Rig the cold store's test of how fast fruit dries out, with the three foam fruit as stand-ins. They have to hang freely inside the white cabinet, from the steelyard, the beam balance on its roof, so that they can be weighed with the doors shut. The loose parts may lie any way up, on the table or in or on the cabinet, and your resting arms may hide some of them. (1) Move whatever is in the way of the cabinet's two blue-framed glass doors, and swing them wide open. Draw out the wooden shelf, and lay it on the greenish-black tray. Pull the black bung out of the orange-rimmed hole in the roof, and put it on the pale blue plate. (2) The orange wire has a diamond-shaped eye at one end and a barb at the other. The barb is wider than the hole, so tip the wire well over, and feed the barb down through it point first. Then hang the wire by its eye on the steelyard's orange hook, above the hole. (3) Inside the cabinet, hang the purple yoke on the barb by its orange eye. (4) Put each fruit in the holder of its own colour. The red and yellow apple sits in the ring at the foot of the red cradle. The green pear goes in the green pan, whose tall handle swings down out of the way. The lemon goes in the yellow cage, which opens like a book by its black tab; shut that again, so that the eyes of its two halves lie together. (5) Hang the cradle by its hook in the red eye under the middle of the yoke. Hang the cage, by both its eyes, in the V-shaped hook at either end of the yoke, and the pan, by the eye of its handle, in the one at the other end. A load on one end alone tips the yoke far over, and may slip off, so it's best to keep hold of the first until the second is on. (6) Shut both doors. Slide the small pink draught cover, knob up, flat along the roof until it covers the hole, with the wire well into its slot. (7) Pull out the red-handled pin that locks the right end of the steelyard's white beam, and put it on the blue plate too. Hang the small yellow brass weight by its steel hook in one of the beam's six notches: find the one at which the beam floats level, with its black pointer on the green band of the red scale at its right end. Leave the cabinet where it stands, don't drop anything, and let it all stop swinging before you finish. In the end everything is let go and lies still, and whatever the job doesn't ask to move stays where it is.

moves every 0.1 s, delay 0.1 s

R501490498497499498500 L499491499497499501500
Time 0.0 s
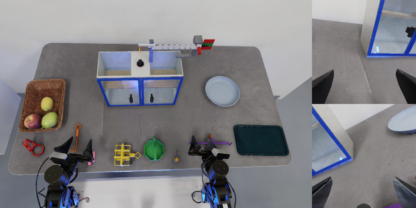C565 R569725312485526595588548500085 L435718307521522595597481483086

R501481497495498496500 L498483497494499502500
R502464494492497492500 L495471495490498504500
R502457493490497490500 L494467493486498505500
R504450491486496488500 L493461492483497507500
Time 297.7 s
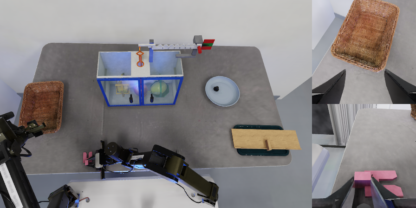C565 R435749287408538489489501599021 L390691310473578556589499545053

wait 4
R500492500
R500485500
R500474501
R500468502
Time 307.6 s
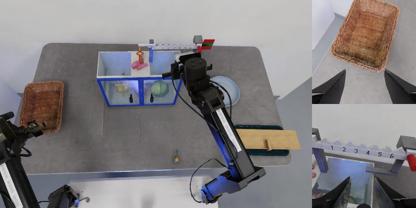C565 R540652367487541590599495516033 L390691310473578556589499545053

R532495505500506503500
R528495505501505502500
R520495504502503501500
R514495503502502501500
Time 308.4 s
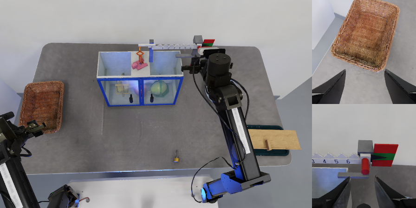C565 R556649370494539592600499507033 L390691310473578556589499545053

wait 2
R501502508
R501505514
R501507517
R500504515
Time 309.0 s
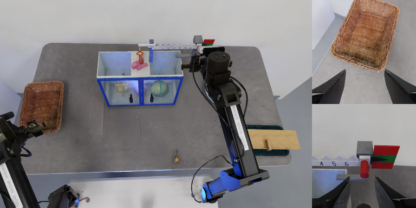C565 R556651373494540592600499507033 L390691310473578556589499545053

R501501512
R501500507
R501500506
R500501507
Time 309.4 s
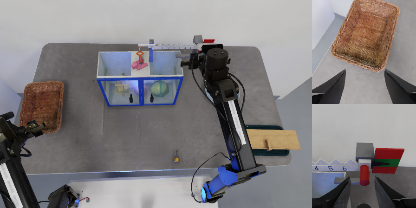C565 R556652377494540592600499507033 L390691310473578556589499545053

R501502508
R501502508
R501501508
R500500505
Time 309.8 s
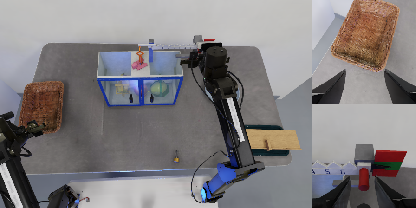C565 R556653379494540592600499507033 L390691310473578556589499545053

R500500503
R500499501
hold
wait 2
R500499501500501500467
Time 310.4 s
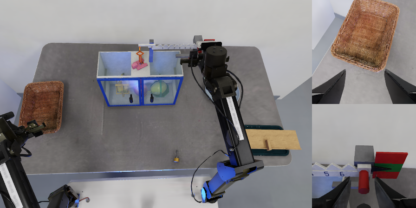C565 R556653380494539592600499507033 L390691310473578556589499545053

R500499501500501500467
R500500501500501500481
R500501500500500500489
R500501500500500500489
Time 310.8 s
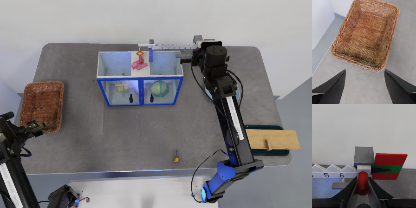C565 R556653380494539592600499506013 L390691310473578556589499545053

R499501500500500500489
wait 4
R500501491
R500501483
R500501478
R500501478
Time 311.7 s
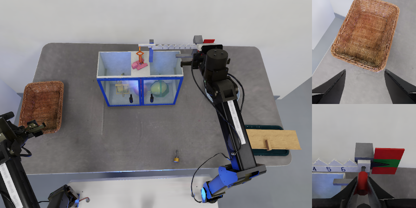C565 R556653376494539592600499507013 L390691310473578556589499545053

R509513482496503500490
R517525485493505501490
R531542494489509501490
R540552499487511501490
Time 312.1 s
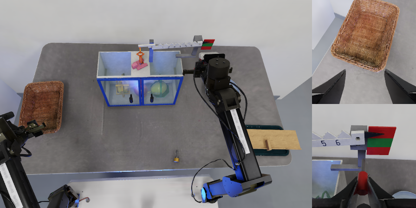C565 R560659370497544590600499503012 L390691310473578556589499545053

R543556505488511502490
R541555508489509502490
R540553511491508502490
R540553512492507502490
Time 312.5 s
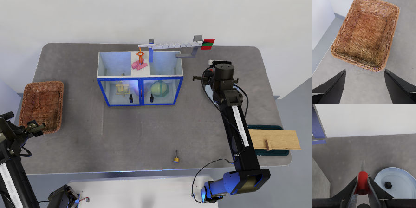C565 R576680372508558581599499490012 L390691310473578556589499545053

R540553513494506502490
R540553513495506502490
R539552513496505500490
R540552513497504499490
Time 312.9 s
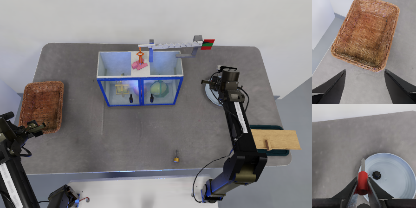C565 R592702376514566574598500481012 L390691310473578556589499545053

R540552513499503498490
R541552513500503497490
R541551514501504499490
R541551515502504500490
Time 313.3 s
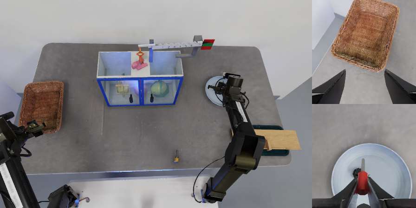C565 R607724380520568570597498475012 L390691310473578556589499545053

R531543511502503501490
R520535508502502501490
R509525506
R504521503
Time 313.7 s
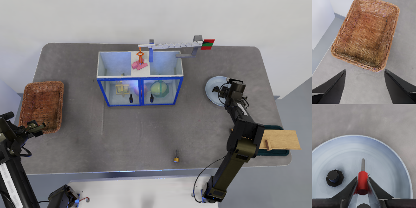C565 R617740384522568570596499471012 L390691310473578556589499545053

R502520501
R502521501
R502514500
R502506500
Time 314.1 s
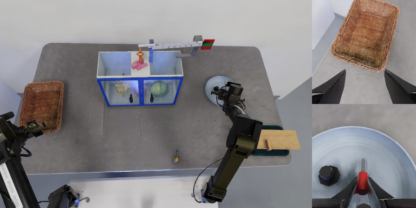C565 R617747384522567571596499471012 L390691310473578556589499545053

R502501500
R502501500
R502501500
R502502500
R501502500
R501502500
R502502500
R501502500
R501502500
R501502500
R501502500
R501502500500500501516
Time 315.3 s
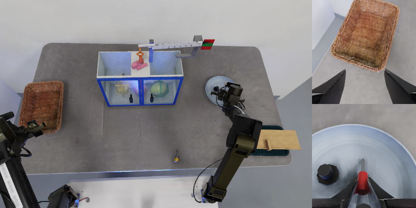C565 R617747384522567571596499471012 L390691310473578556589499545053

R501501500500500501516
R502500500500500500512
hold
hold
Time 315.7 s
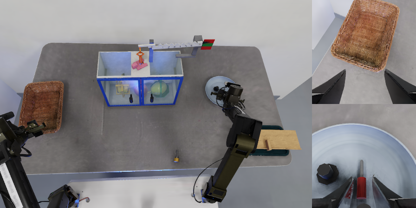C565 R617748384521567571596500472026 L390691310473578556589499545053

hold
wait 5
R499494498
R498487495
R496478491
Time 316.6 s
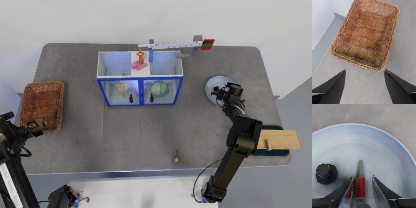C565 R618747384521567571596500471026 L390691310473578556589499545053

R495473488
R488477480496499501500
R481480473493499501500
R466491459486498502506
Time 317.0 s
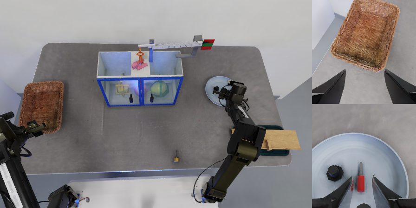C565 R616737379521568571596500472026 L390691310473578556589499545053

R457501449482498503506
R453507442479498503507
R453508440479498504500
R454506441480498504505
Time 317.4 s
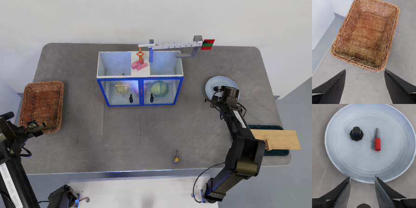C565 R600735362516581556597497477034 L390691310473578556589499545053

R454506440480499504500
R454505440481499504505
R455505439481499503500
R455504439481499503505
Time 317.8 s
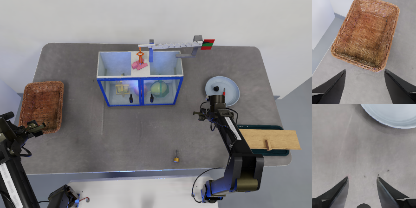C565 R583736341510593537598496482040 L390691310473578556589499545053

R456504439481499503500
R457503439481499503500
R456503439481499504500
R459503443482500504500
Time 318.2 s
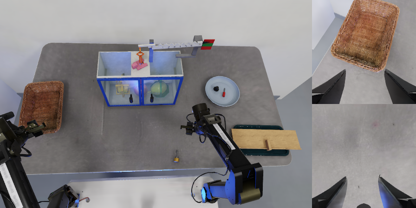C565 R566737320505599516599497487043 L390691310473578556589499545053

R463502446484500503500
R469501453487501502500
R473501458488501502500
R480501466490501501500
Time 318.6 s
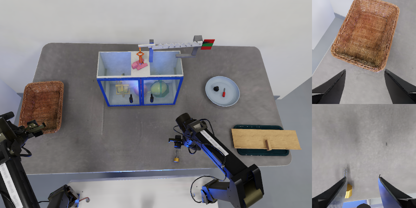C565 R551737302501600498600499490043 L390691310473578556589499545053

R484500471491501501500
R490500477493501500500
R493501481494501500500
R498501486496500499500
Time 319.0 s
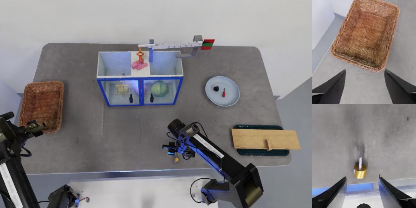C565 R544738294498599490600501490043 L390691310473578556589499545053

R501500490497500498500
R503500492
R504500493
R504499494
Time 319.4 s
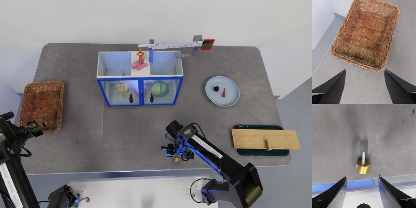C565 R543738292498599488600501490043 L390691310473578556589499545053

R504499495
R504499495
R504500495
R504499495
R504499495
R504499495
R504499495
R504499495
R503500496
R502500497
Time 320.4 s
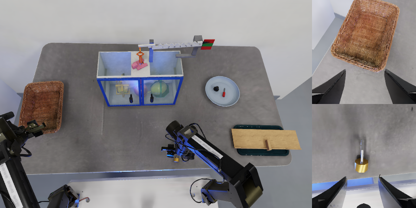C565 R544738291499599487600500490043 L390691310473578556589499545053

R502500498
R501500499
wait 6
R501510499
R500519498
R499514500
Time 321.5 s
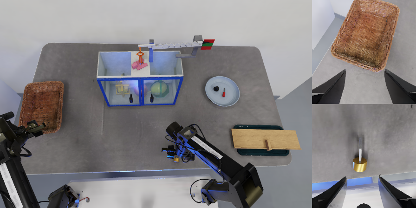C565 R544740290500599486600499490043 L390691310473578556589499545053

R497512502501501501500
R497514502
R498515500
R497509501
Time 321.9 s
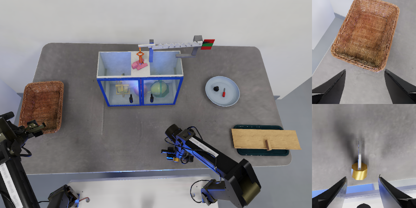C565 R544745290500599486599498490043 L390691310473578556589499545053

R497507501
R498508501
R498508500
R498508501501501501500
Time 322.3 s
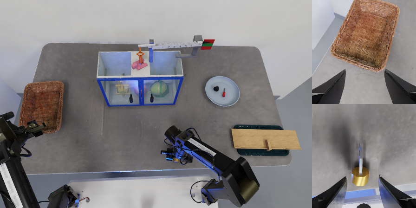C565 R544748290500599486599498490043 L390691310473578556589499545053

R498508501
R498508501
R498505501
R498502501
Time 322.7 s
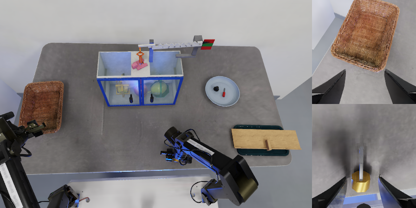C565 R544751289500599487599499489043 L390691310473578556589499545053

hold
hold
hold
hold
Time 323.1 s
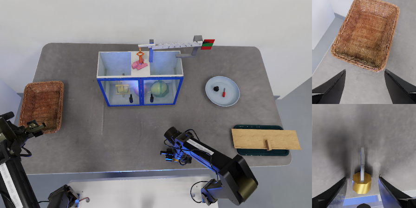C565 R544751290499599487599499489043 L390691310473578556589499545053

hold
R500500499500500500460
R500500499500500500460
R500500500500500500471
R500500500500500500477
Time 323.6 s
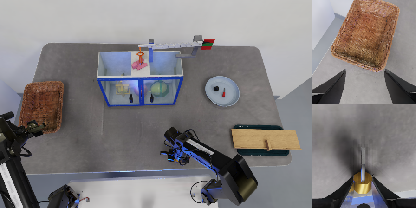C565 R543751290499599487599499489024 L390691310473578556589499545053

R500500500500500500477
R500500500500500500477
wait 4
R500493500
R500486500
R500476502
R499470503501500500490
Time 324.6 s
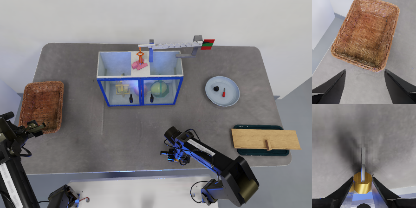C565 R544749290500599487599499489024 L390691310473578556589499545053

R499463511506500500490
R500458518510499499490
R499453535519498497490
R499451545525498496490
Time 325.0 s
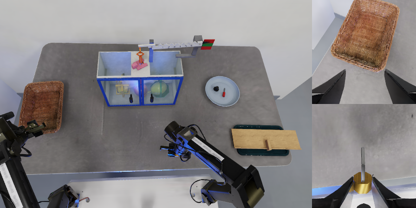C565 R542735295498600497599501489024 L390691310473578556589499545053

R498449553528498497490
R498449554529498497490
R498448555529497497490
R497447556530497497490
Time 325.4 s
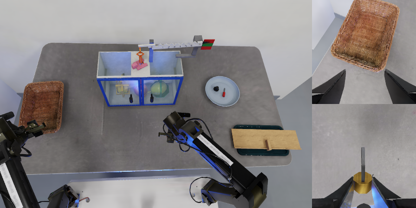C565 R540717313500596529600502492024 L390691310473578556589499545053

R496446557531497497490
R496445557531498497490
R496443558531498497490
R496442558532498497490
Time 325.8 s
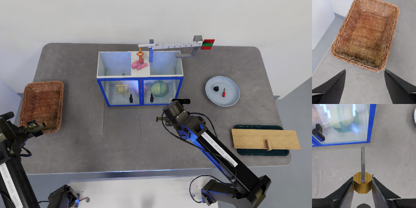C565 R537698333499579561600503498024 L390691310473578556589499545053

R497441557532498497490
R496439557532498498490
R496441553530498498490
R497444548528498499490
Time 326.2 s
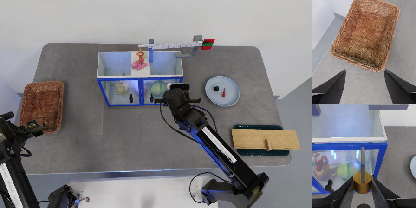C565 R534680352498553585600501502024 L390691310473578556589499545053

R498450541525499499490
R498453537523499499490
R497460530519499499490
R498465524516499500490
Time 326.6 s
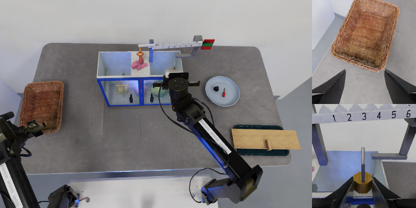C565 R532667367496529596600498504024 L390691310473578556589499545053

R498472517513498501490
R499476513511499501490
R500481509508499501490
R500485506506499501490
